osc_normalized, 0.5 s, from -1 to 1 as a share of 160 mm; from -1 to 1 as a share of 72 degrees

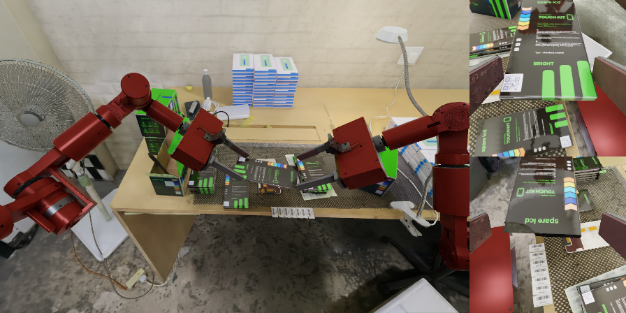R 488 -169 178, 15 75 -64, 98 -19 0, 94. L 521 -13 166, -19 -81 -56, -97 23 0, 77. Base. Head 0 45. Camera 111 1 609, 71 0 -71, 0 -100 -1

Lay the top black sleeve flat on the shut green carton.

[0.017, 0.209, -0.102, 0.004, -0.001, -0.026, -1.00, -0.001, -0.002, 0.001, 0.000, 0.000, 0.000, 0.20, 0.000, 0.000, 0.000, 0.000, 0.000]
